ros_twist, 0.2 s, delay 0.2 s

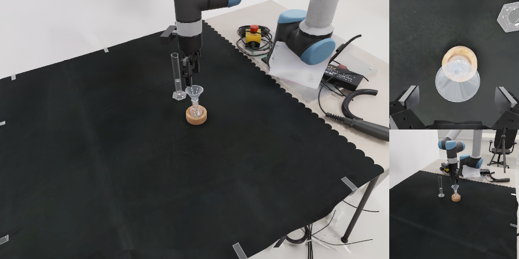R 499 77 183, 5 11 -99, -68 -73 -12, 85. Camera 798 709 720, -28 -59 -76, -88 47 -5

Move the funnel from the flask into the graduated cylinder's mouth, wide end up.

twist: {linear: {x: 0.001, y: 0.000, z: 0.002}, angular: {x: 0.00, y: 0.00, z: 0.00}}
gripper: {position: 0.085}
